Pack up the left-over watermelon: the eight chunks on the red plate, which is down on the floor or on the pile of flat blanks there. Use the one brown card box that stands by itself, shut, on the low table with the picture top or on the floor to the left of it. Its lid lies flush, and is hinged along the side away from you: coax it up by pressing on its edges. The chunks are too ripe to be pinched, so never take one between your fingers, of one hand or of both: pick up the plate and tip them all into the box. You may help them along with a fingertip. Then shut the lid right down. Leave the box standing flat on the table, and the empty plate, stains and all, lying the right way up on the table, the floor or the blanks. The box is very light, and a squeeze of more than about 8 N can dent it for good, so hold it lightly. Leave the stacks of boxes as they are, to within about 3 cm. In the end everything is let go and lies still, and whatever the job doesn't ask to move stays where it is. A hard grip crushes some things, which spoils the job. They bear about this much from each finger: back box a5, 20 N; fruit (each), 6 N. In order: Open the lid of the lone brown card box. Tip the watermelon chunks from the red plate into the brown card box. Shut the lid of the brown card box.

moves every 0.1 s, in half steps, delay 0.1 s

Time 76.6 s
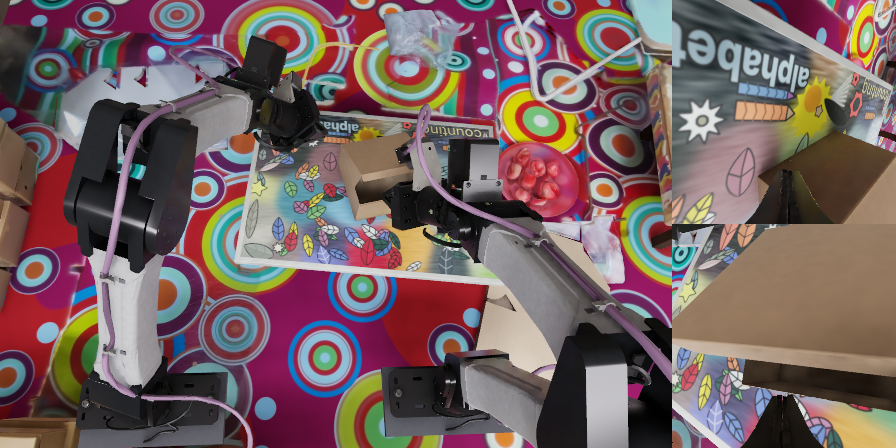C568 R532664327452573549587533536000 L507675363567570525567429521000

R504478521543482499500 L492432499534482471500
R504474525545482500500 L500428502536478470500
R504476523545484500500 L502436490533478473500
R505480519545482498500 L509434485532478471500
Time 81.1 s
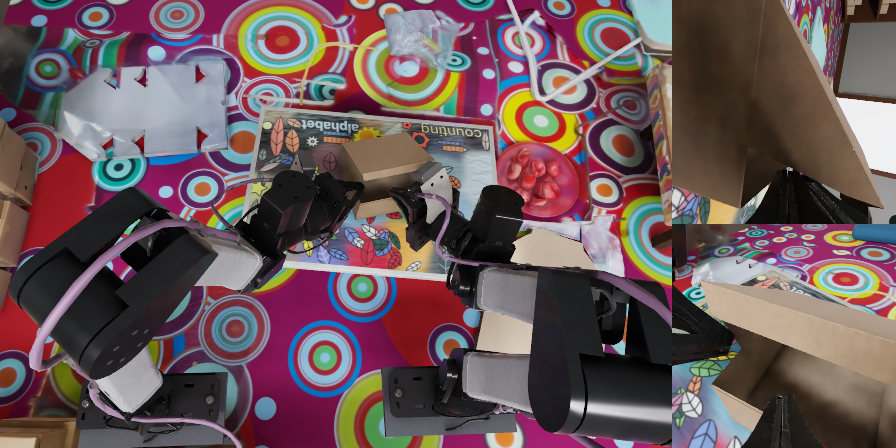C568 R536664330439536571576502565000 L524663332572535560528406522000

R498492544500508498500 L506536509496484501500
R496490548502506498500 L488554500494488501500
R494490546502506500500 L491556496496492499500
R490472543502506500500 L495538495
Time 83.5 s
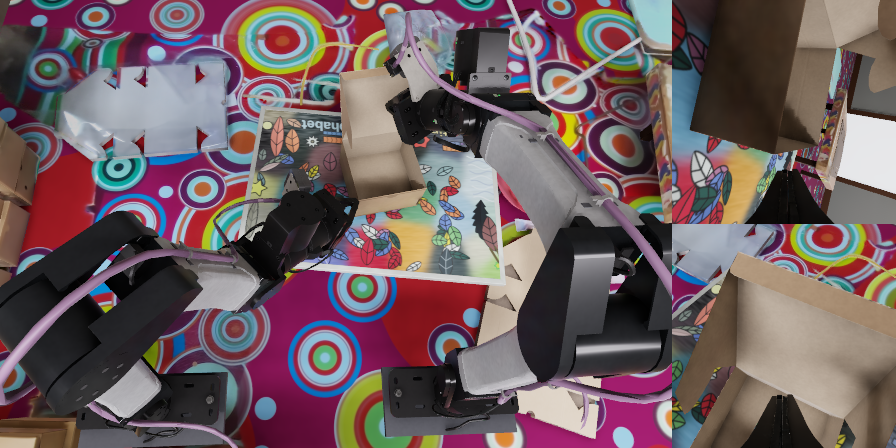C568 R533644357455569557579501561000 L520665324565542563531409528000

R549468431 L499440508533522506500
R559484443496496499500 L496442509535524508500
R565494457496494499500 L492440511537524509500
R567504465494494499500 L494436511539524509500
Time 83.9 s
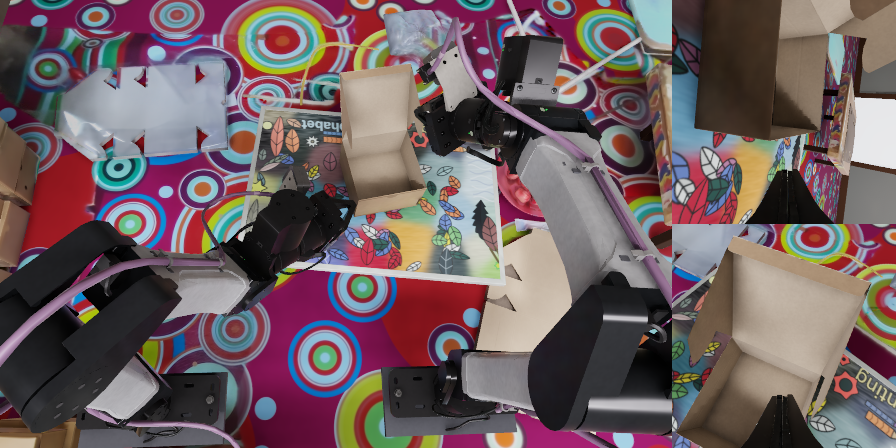C568 R544638350457568559581500559000 L518664323568542560540410518000

R568512471493496503528 L496434511539526509500
R565516479495496505528 L496434509541528509500
R557518486497498508519 L496436509539526509500
R554532491494504513500 L494436509541528509500
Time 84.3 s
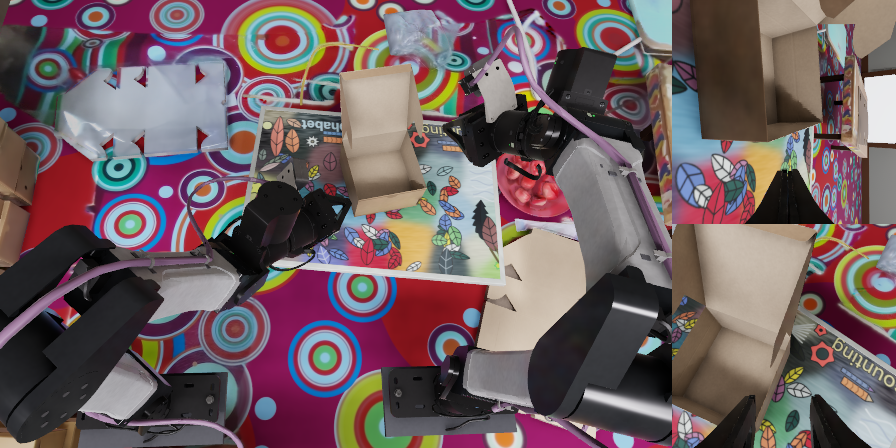C568 R558640347458569559583503556028 L516662323571542556549413504000

R550540493493510519500 L494436509543528510500
R540540493492512521500 L494438511539526509500
R542548491490516523500 L496436509541528509500
R546550494490520525500 L496434509543530510500
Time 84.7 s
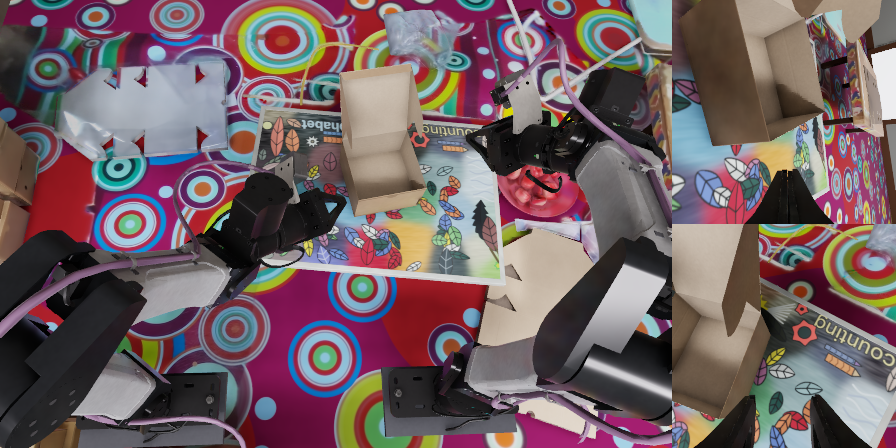C568 R568647346457568560586511550028 L514661323574543552556418489000

R541544495492520523500 L498432512541526507500
R545550496492522525500 L498428514543528508500
R547550496491524527500 L499424516545528508500
R543544497492522525500 L498422520544526506500
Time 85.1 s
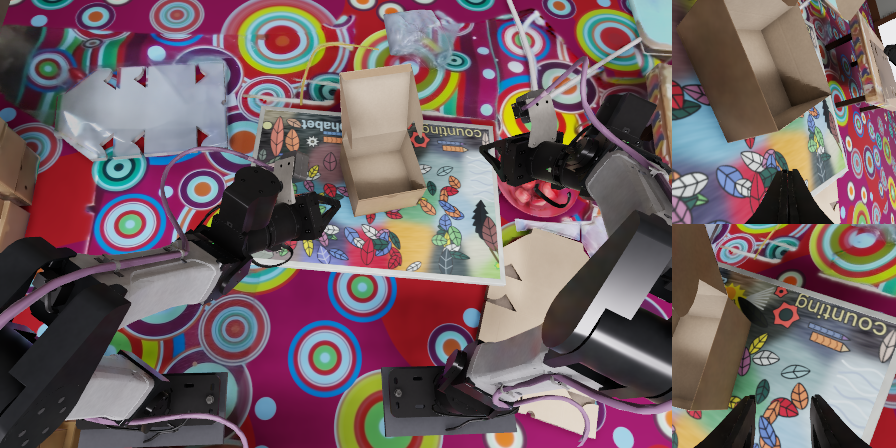C568 R577654346458567561590522538028 L512661322576545547560424475000

R547548496489524527500 L500420520546528506500
R547548496489524527500 L499422518547530508500
R543544497492522525500 L499424518544528506500
R547548496492522525500 L497424516546528506500
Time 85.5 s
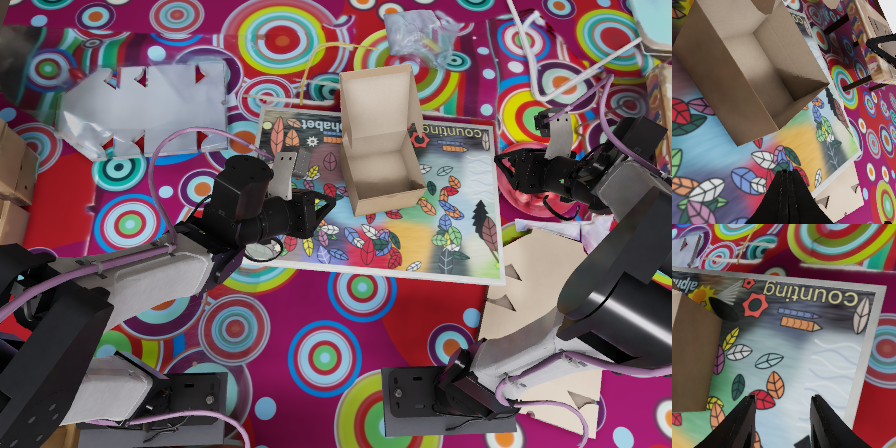C568 R586663345459566564591534524028 L510659322578546543562433460000

R549546499491524527500 L495426515547530508500
R545540500492522525500 L497426516546528506500
R550540503492524525500 L497424518545528508500
R557536508494524523500 L495424517547530508500
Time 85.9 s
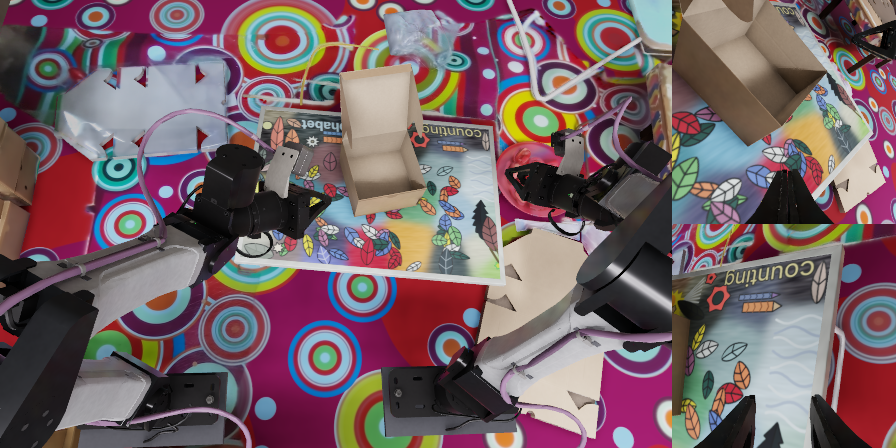C568 R595672343460565565589545509028 L508658322579548538561442446000

R553530509496522522500 L495426517543526508500
R556536506494524523500 L493426515545528508500
R556540506492526525500 L494428513545530508500
R552534507492522523500 L495428515543528508500
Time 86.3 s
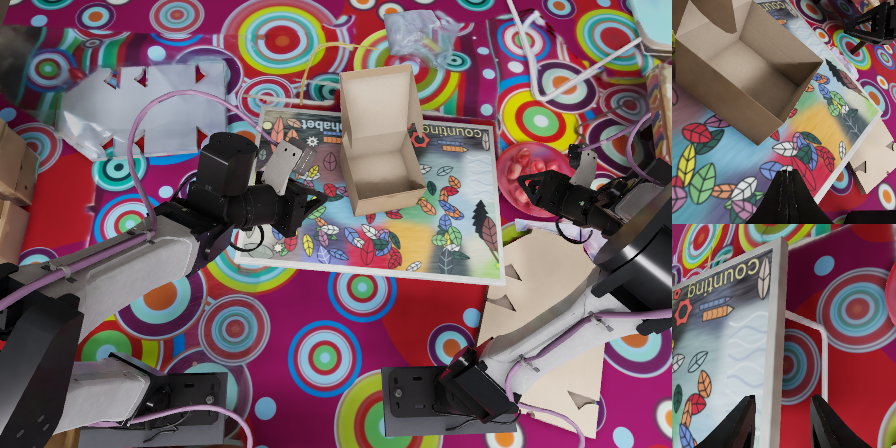C568 R604680344462564567584554496028 L506656322579550534558454433000

R556540506492524525500 L493428515545528508500
R556542504491526527500 L493428515547530508500
R550538503492524525500 L491428515544528506500
R553542501492524525500 L491428515545528508500
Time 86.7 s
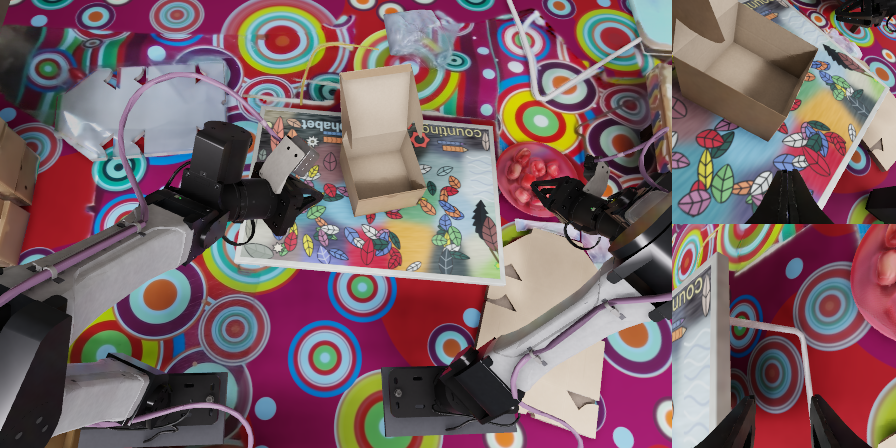C568 R614687344465564569576562482028 L504655322579553530553466422000

R555544502491526527500 L492428513545530508500
R550540505492524525500 L494430513543528508500
R553544501491526527500 L492430513545528508500
R553546501489526527500 L490430512545530508500
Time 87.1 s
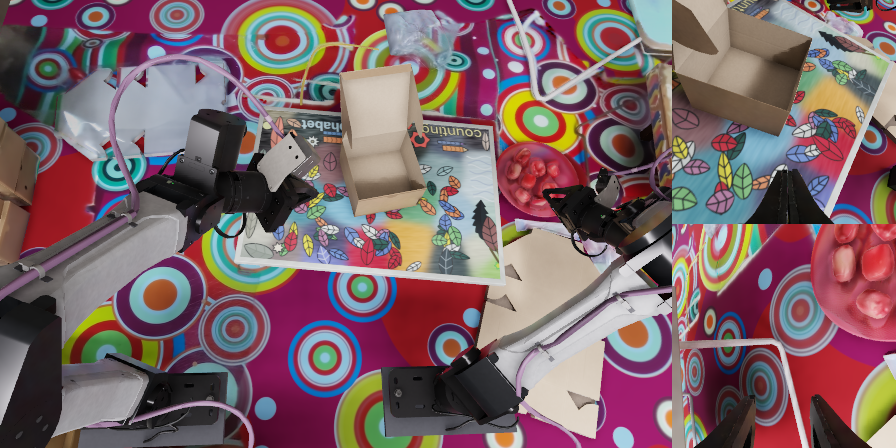C568 R623694344468563570568567470028 L503653322578556527546478414000

R548542502492524525500 L490432512541526507500
R551546499489524527500 L496432513536520500500
R553550497489526528500 L500438512529514497500
R549546499489524527500 L502440513524510492500
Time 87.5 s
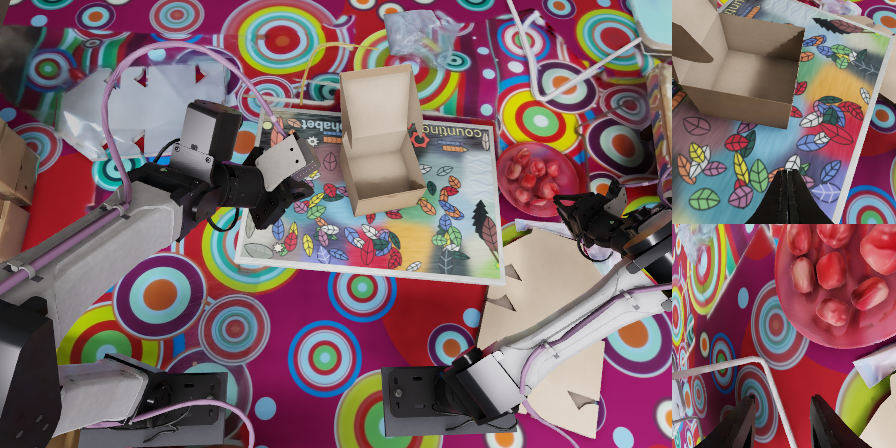C568 R633703344471563572555572458028 L501652322576560524537491407000

R546550494487526530500 L503438517522506492500
R542550493486526532500 L505434519522506490500
R540548495487524530500 L505434519522504490500
R521536494490518525500 L505440517520504489500
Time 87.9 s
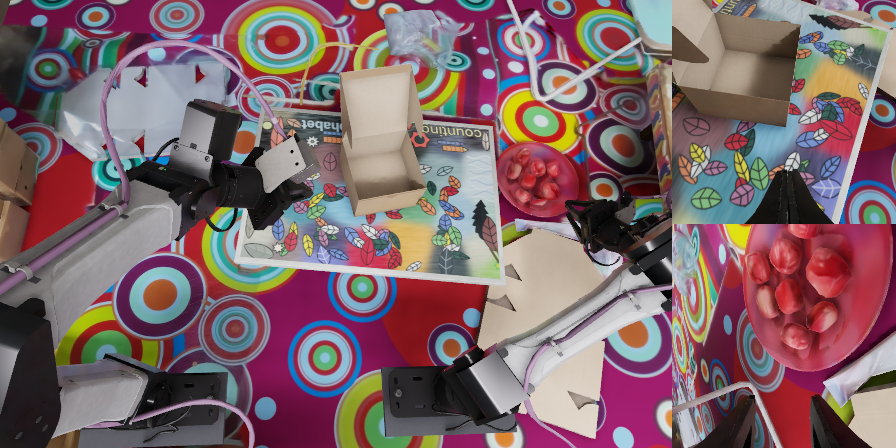C568 R643710344474563573541575449028 L501650322577559524535493406000

R514530492490514523500 L503462509514502492500
R511526496490512521500 L503484507507502495500
R516526499491512517500 L501498504
R513526494491512517500
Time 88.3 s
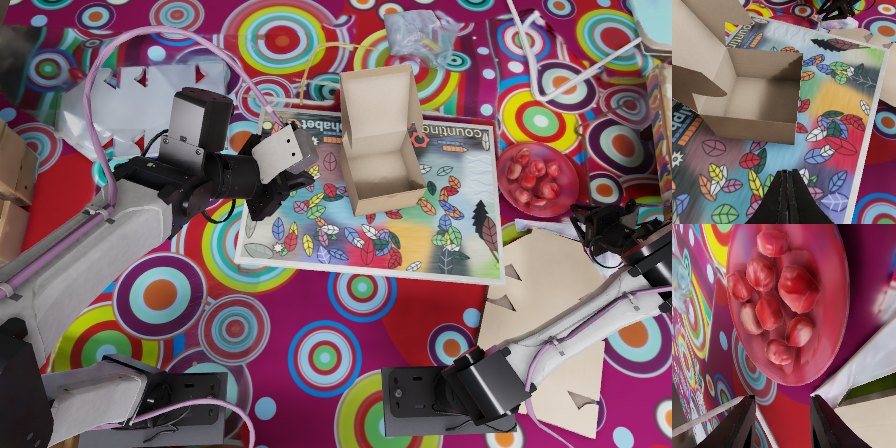C568 R647714344475564573532577444028 L501644324579555527533498406000

R508526491491510517500
R505524493491508515500 L500504502
R505524493492508513500 L500504502
R503522492492508513500 L500506500
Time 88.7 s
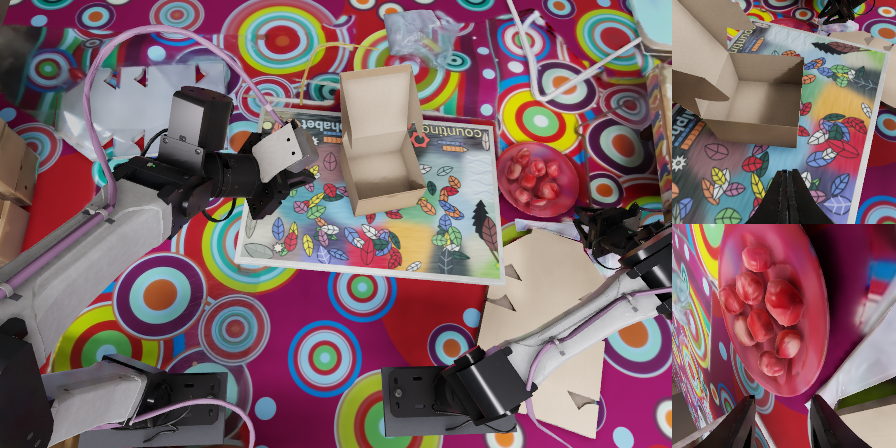C568 R651717344476564573526577442028 L501643324580554527533500405000

R505522493492508513500 L500506500
R503520492492506511500 L498506500
R499516494492504509500 L498506500
R495512495493502507500 L498506500
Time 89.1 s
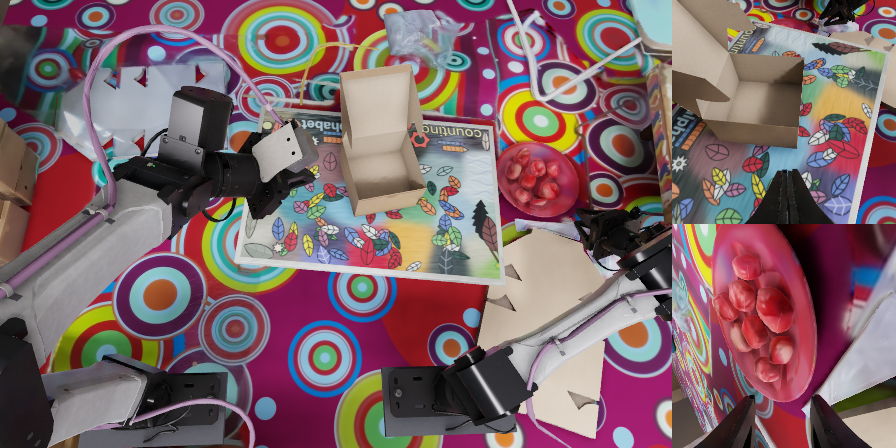C568 R653718343476564573521577440028 L501643324580553528533500406000

R492510497495500507500 L500506500
R492510497495500505500 L500506500
R492510497495500505500 L500504500
R492510499495500503500
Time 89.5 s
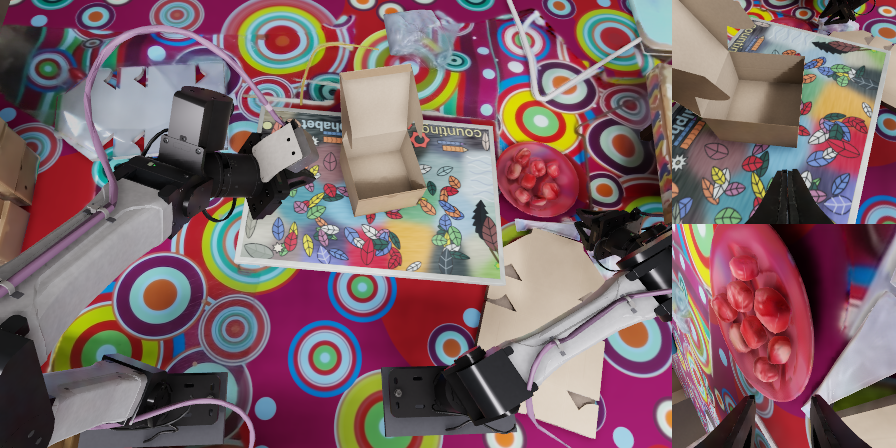C568 R653719343476564573520577439028 L501644324580554527533499406000

R494508499
R496506497
hold
hold
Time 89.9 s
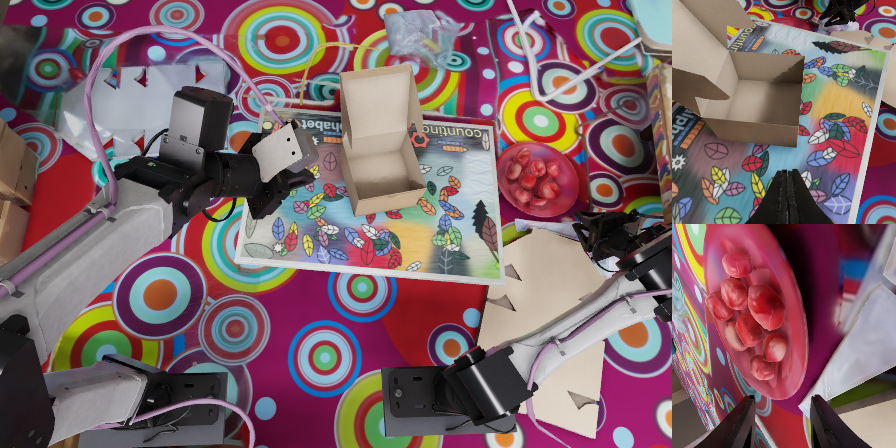C568 R652720343475565572519576438028 L501644324580554527533499406000

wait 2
R499510508502500500500
R495522515504500501500
R494536523506500501500
R491538529508498501500
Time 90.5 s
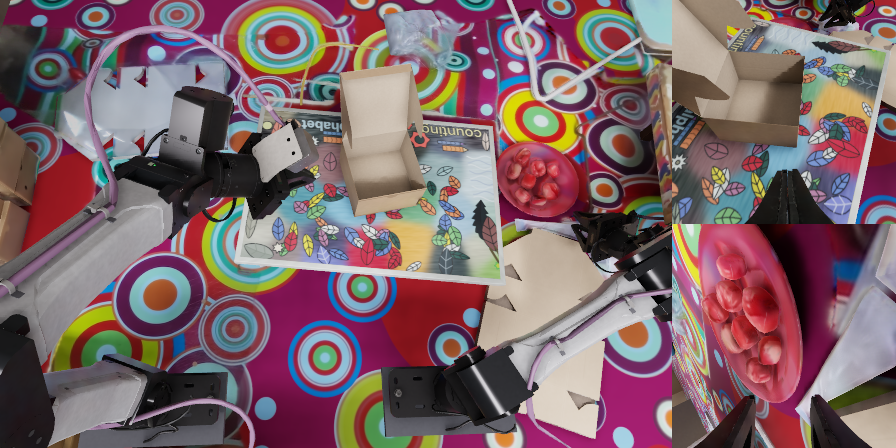C568 R652722343475565572518576437028 L501644324580554527533499406000

R490532533510498502500
R492518535510498500500
R495504530512498500500
R499498526511498498500
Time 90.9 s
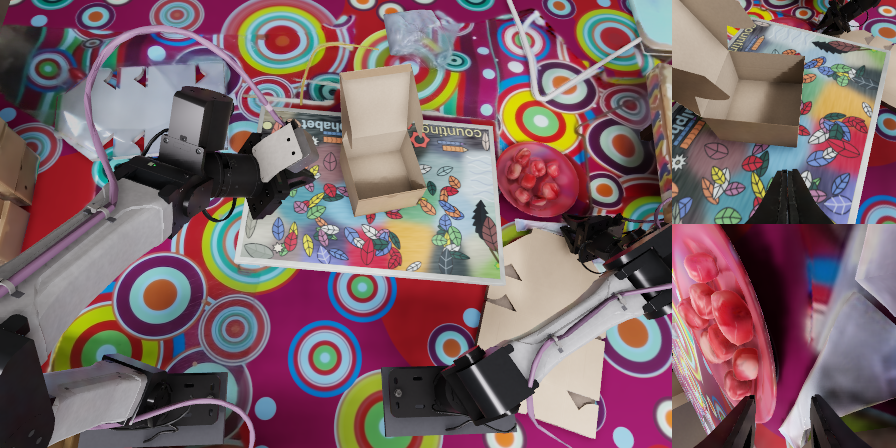C568 R651729345474565572516576437028 L501644324580554527533499406000

R502500523511498498500
R498504522509498497500
R494508521508496499500
R492510521508496499500
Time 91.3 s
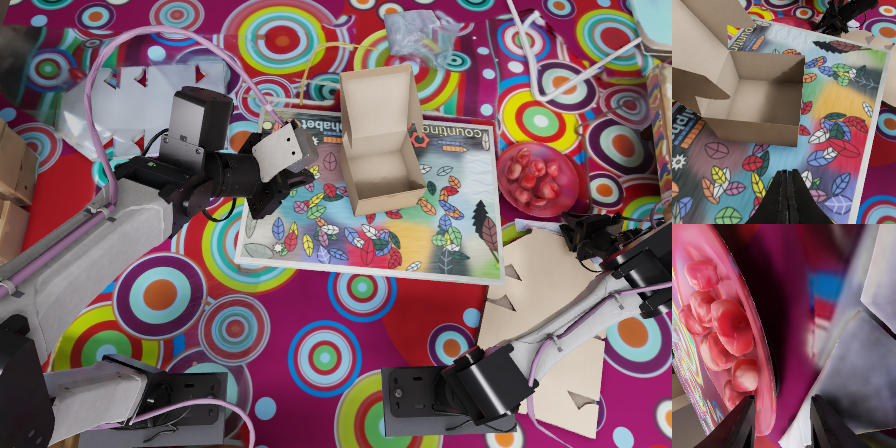C568 R652730347475563573516577439028 L501644324580554527533499406000

R491510517506496501500
R488510512
R488510508
R488510508
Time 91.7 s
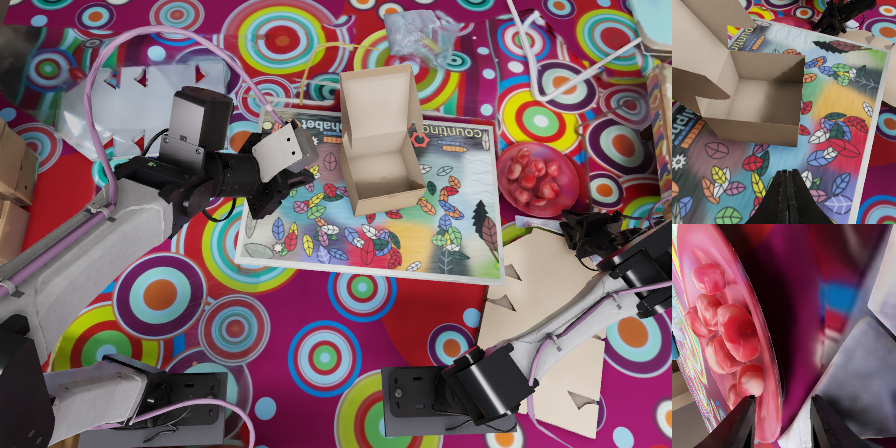C568 R652730348475561575516579441028 L501644324580554527533499406000

R488510508
R488510508
R489510506
R491510505
R491510503
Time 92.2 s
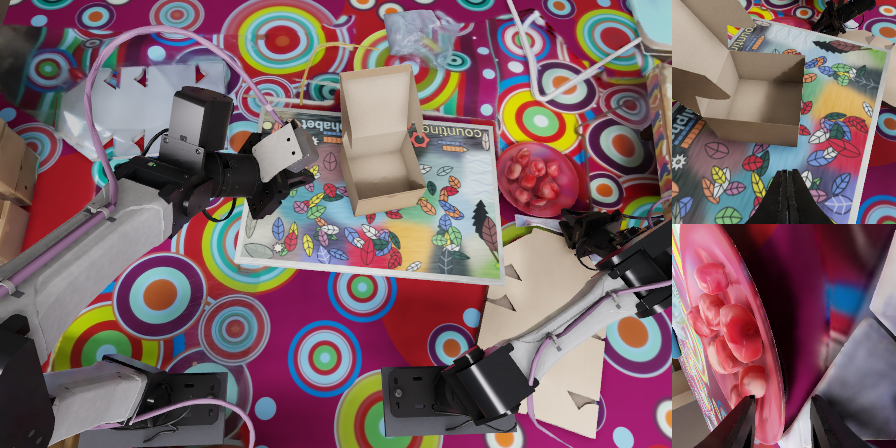C568 R652730349474560576517580442028 L501644324580554527533499406000

R494510501
R494508499
R494508497
R497508495
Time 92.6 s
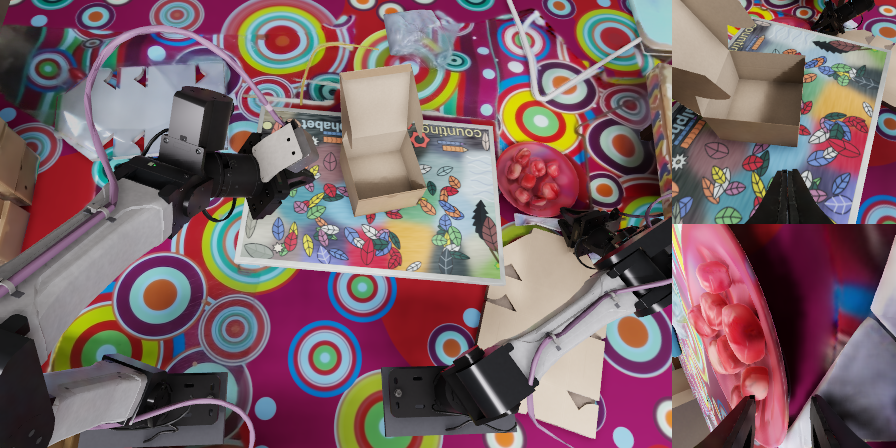C568 R651731350474560576517580443028 L501644324580554527533499406000

R497508495
R495508495
R497506495
R497506495
R497506493
R497506493
R497506493
R493508503
R490508508
R487508514
R487510518
R487510518
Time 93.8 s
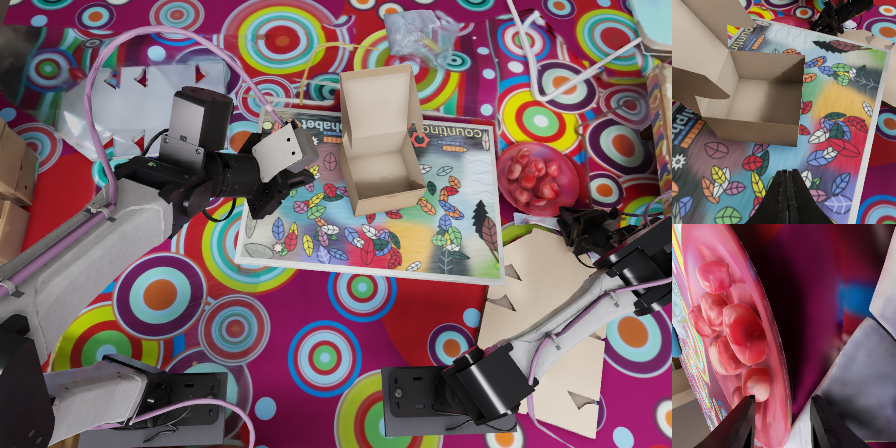C568 R651731350474560576517580443028 L501644324580554527533499406000

R486512520
R486512522
R486514522
R489512518
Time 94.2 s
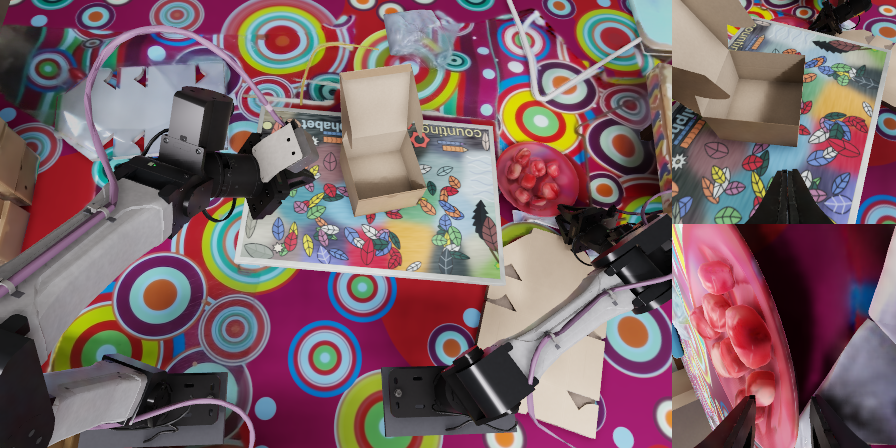C568 R650731352474559576516580443028 L501644324580554527533499406000

R489512516
R489514514
R490512512
R492512513
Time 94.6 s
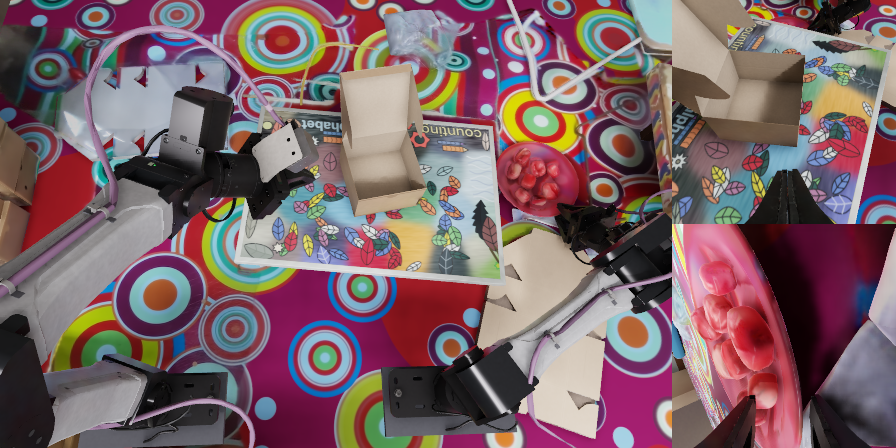C568 R650731352474559576516581443028 L501644324580554527533499406000

R490512512
R490512512
R490512512
R490512512
R490512512
R490512512
R490512512
R490512512
R496512499
R498512487
R502512480
R503512472
R503512472
R506512468
R504512466
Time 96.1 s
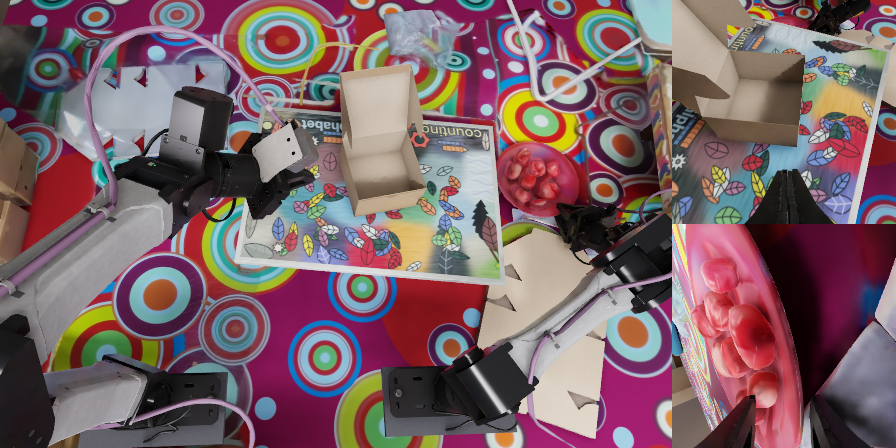C568 R650731352473559576518581444028 L501644324580554527533499406000

R507512461
R508512457496502501500
R510512453493504503500
R510512455493504503500
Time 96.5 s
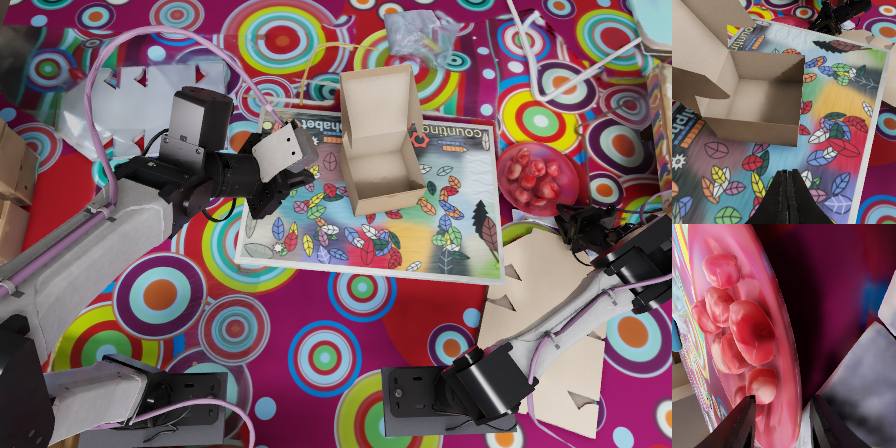C568 R649731352473558577520581445028 L501644324580554527533499406000

R511512459491506503500
R511512461491506503500
R511512463489506502500
R512512466489506502500
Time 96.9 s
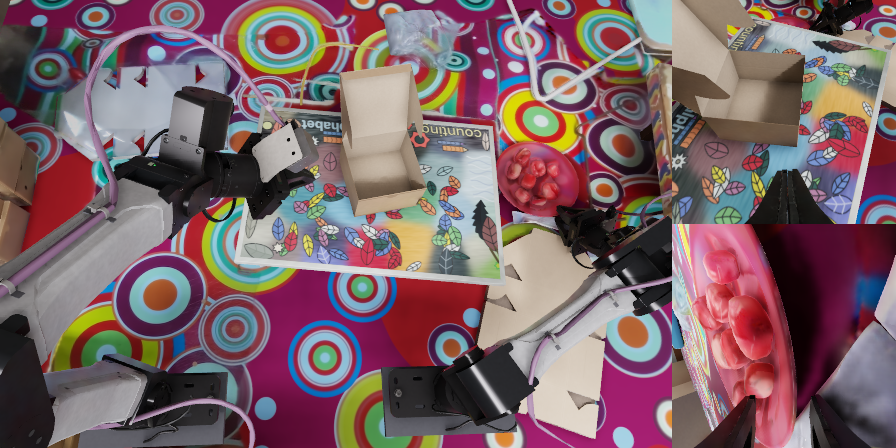C568 R649731351472557577520582447028 L501644324580554527533499406000

R512512466489506502500
R512512466489506502500
R510512467489506502500
R510512469489506502500
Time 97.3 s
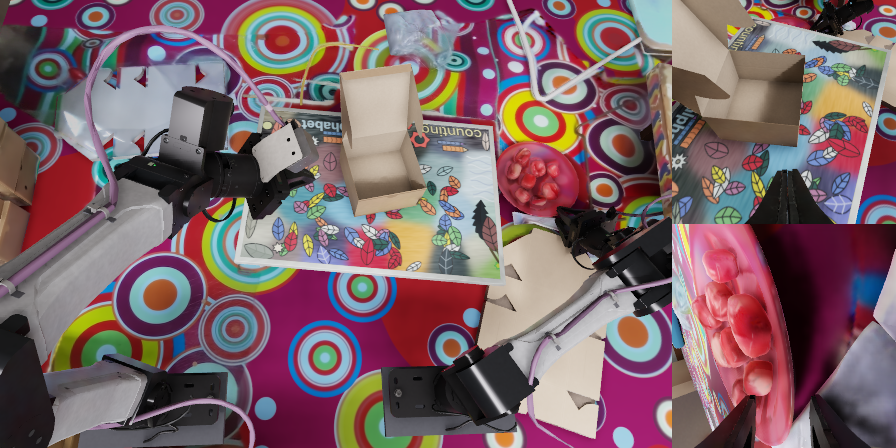C568 R649731350472557577520582447027 L501644324580554527533499406000

R511512472489506502500
R511512472489506502500
R511512472489506502500
R511512472489506502500
R511512472489506502500
R511512472489506502500
R511512472489506502500
R511512472489506502500
R511512472489506502500
R511512472489506502500
R511508473489506502500
R511504473489506502500
R508502475489506502500
R508500475489506502500
R506496477488510500500
R507492481488512500500
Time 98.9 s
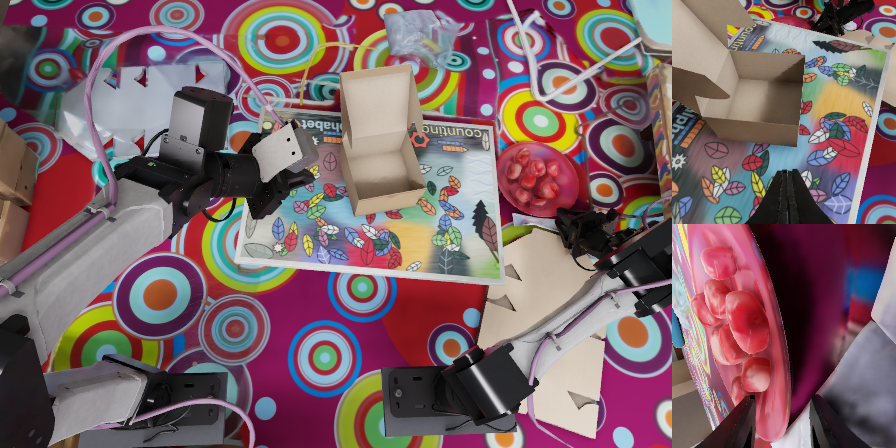C568 R649731349472557577520582446027 L501644324580554527533499406000

R509484485486514500500
R513476494486516498500
R510476500486518498500
R511474506487520496500
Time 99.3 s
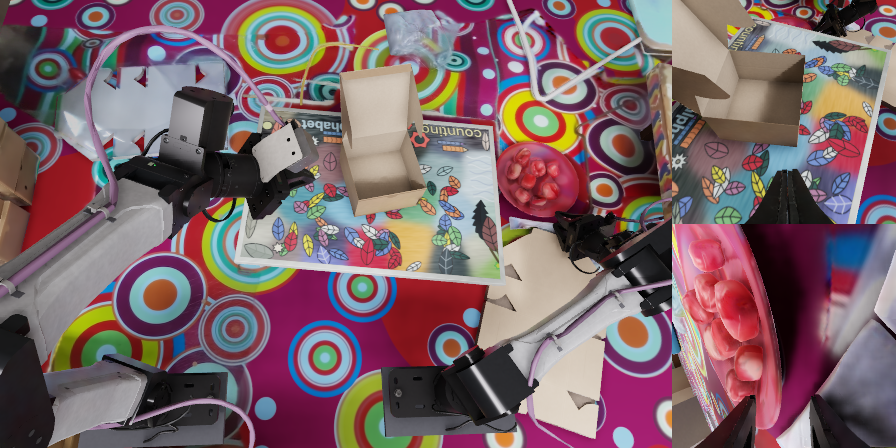C568 R647731347474561575516579441027 L501644324580554527533499406000

R510478514491516494500
R509480518493512495500
R504482521497508495500
R502484525499506496500
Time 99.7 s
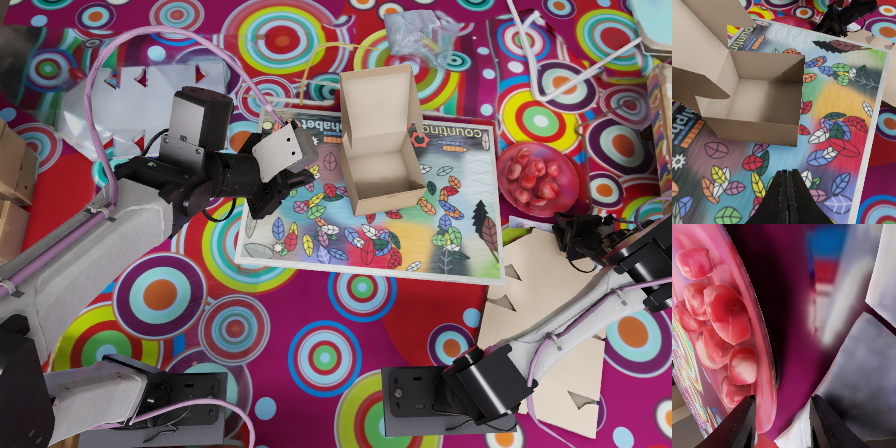C568 R647731346480565573513576436027 L501644324580554527533499406000

R498488524499506496500
R498486522
R500486520
R501486518
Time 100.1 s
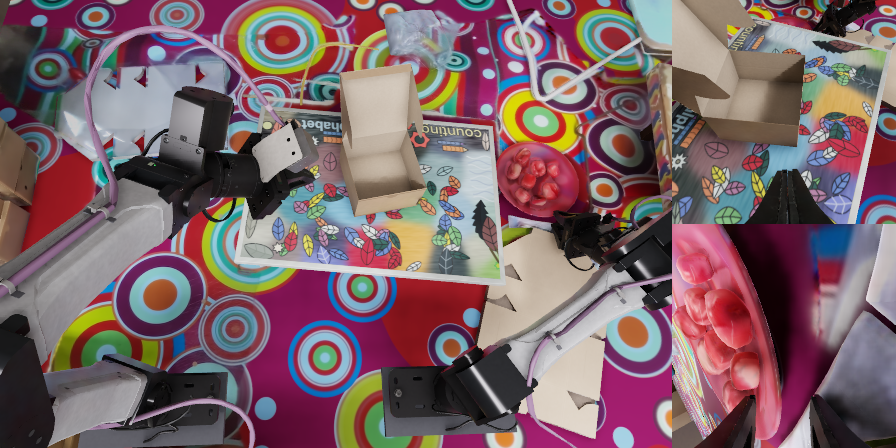C568 R647731347482566573511575435027 L501644324580554527533499406000

R501486516
R501486514
R501486514
R500486514
R501486514
R501486514
R500486514
R500486514
R501486514
R500486512
R500486512
R500486512
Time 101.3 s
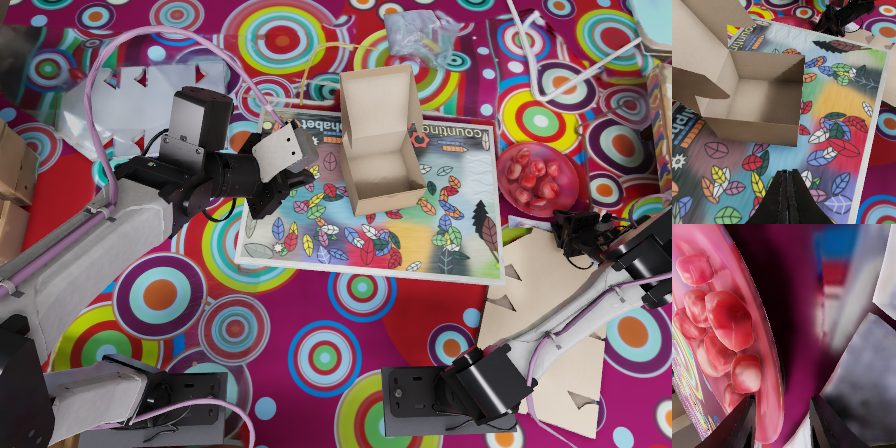C568 R647731348483566573512575435027 L501644324580554527533499406000

R502486511
R503486509
R503486509
R503486509
R502498500500498500510
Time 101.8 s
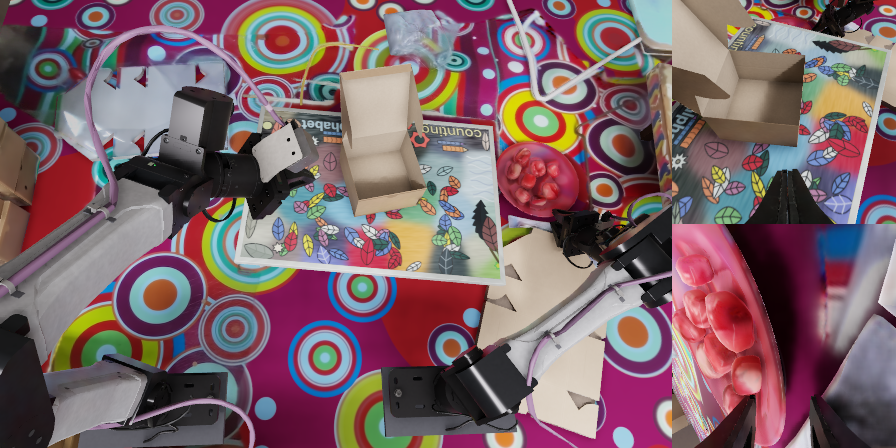C568 R647731348483566573512575435027 L501644324580554527533499406000

R501508492502498500510
R502510488502500500506
R511514482500496500500
R516514480500494500500
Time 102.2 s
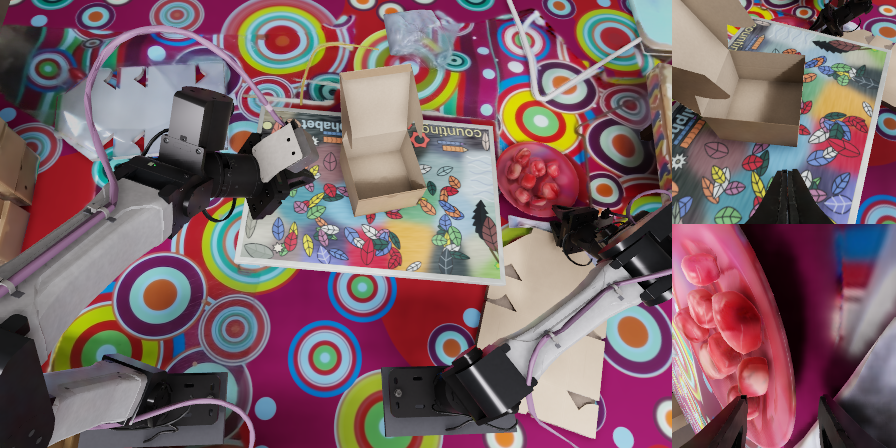C568 R646731350483566573513575435036 L501644324580554527533499406000

R522514481500490500500
R524516480500490502500
R528514479500490500500
R527512476500492500500
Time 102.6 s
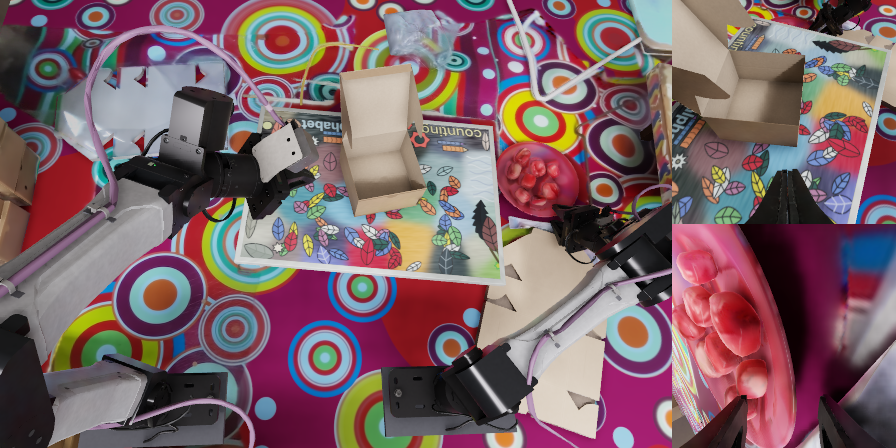C568 R647731350479567571516574434036 L501644324580554527533499406000

R527510476502492498500
R529508477502492498500
R528506479504494499500
R526506480
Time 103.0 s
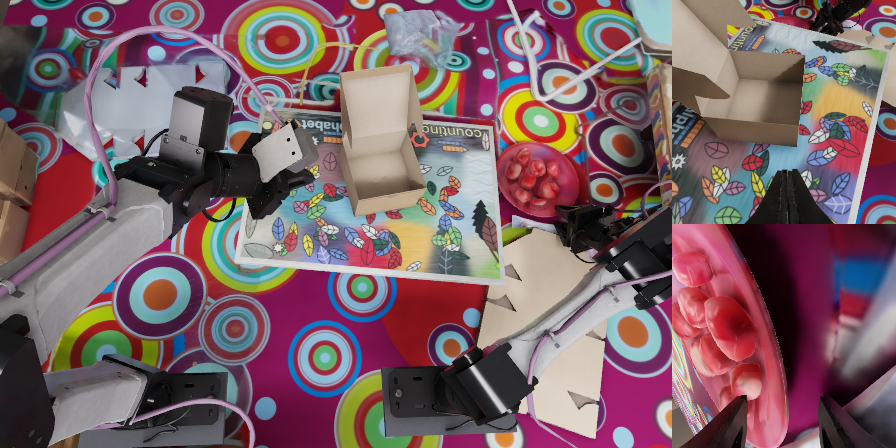C568 R649731350475568569519573434036 L501644324580554527533499406000

R526504480
R528504481
R528504481
R528504481
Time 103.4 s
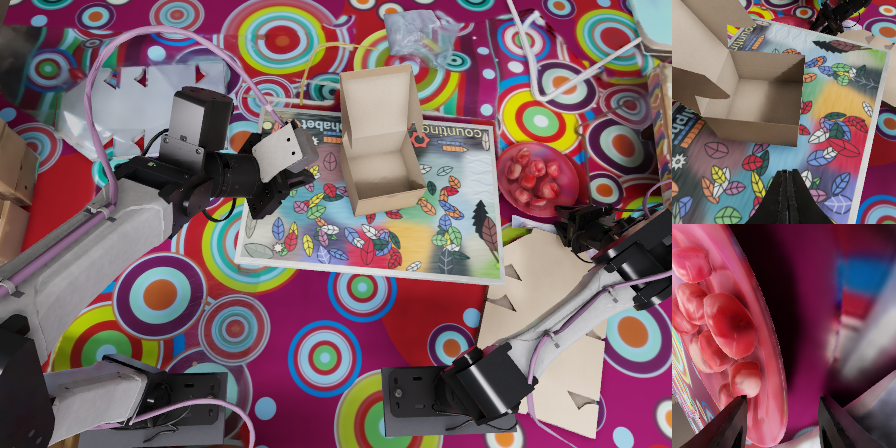C568 R648732350474568568520573435036 L501644324580554527533499406000

R527504483
R523504484
R521506487
R516506489
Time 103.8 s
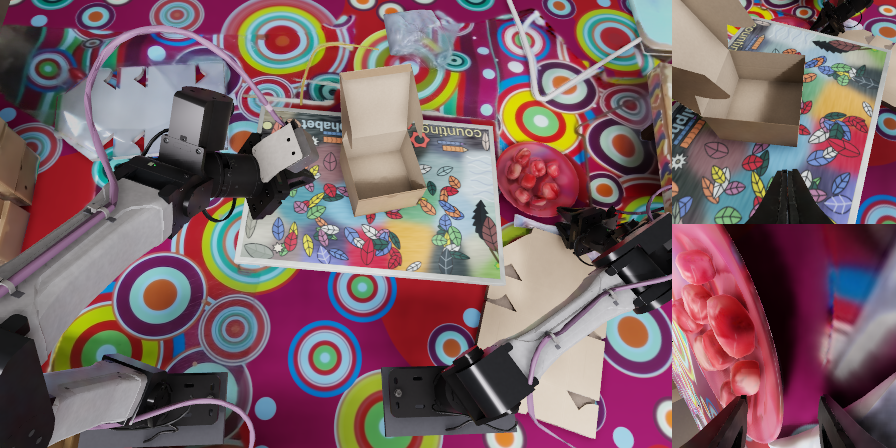C568 R650731349473566570519575437036 L501644324580554527533499406000

R512506492
R512506492
R509506494
R509506494
R507506495
R507504495
R507506495
R507506495
R507504495
R507504495
R507504495
R507506495
R507504495
R497506506
R489506514
R484508522
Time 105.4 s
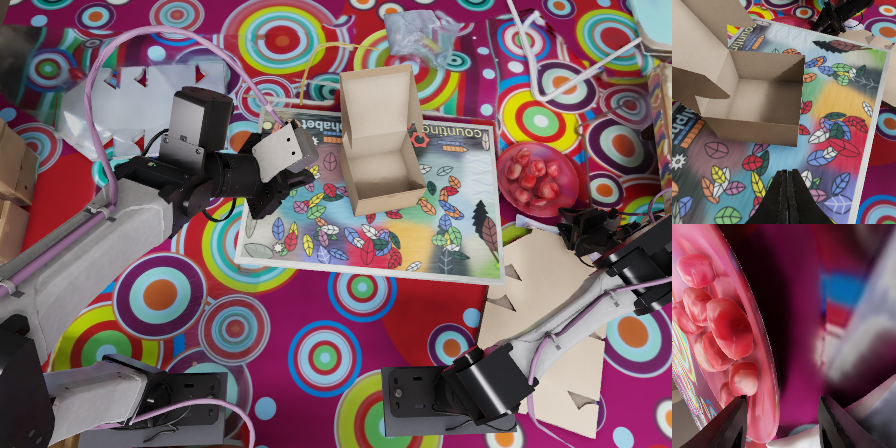C568 R651731348473565571519576437036 L501644324580554527533499406000

R481508527500502498494
R476508530500500500494
R474506534
R468502541
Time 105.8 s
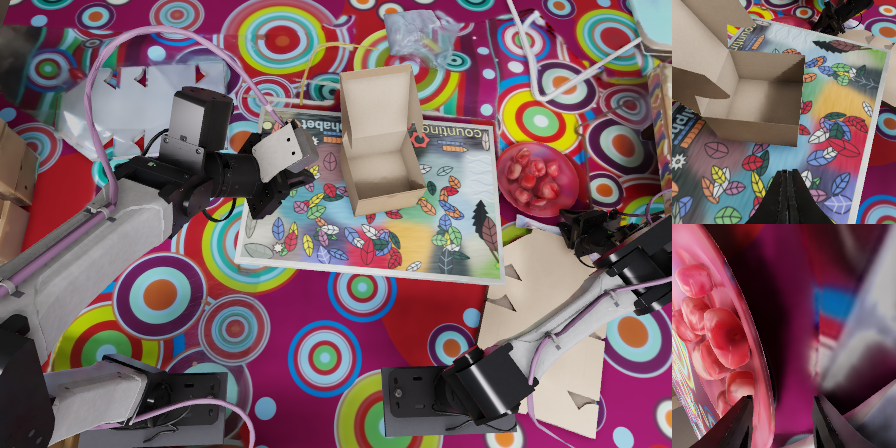C568 R652732349476566572519575437030 L501644324580554527533499406000

R464502540501496504500
R462504544505494505500
R461502546507494507500
R460502544507494507500
